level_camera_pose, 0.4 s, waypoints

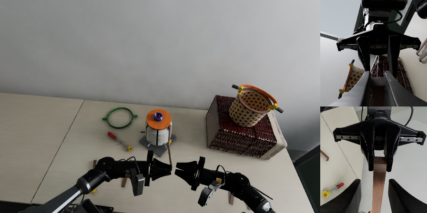R 92 637 244, -96 3 28, 6 -94 32, 31. L 47 625 236, 100 9 1, -9 93 -35, 16. Camera 962, 2 75 66, 100 -3 0
R523659311404503528506406532031 L512656309600509501491593465016

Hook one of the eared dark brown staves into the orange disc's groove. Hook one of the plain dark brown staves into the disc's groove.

R517659314404502529508406532030 L512656309600509501491593465000
